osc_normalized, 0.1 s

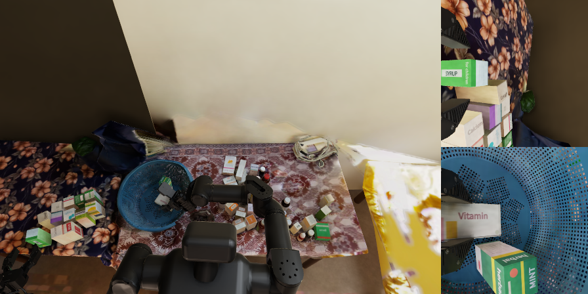R 385 253 46, 24 53 -81, 91 -40 1, 51. L 102 800 138, 88 29 -38, 31 -95 0, 73. Camera -114 -42 1305, 57 3 -82, 6 -100 1

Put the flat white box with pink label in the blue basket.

[-0.004, 0.002, -0.008, 0.001, 0.006, -0.001, 0.82, 0.000, 0.000, 0.000, 0.000, 0.000, 0.000, -0.36]
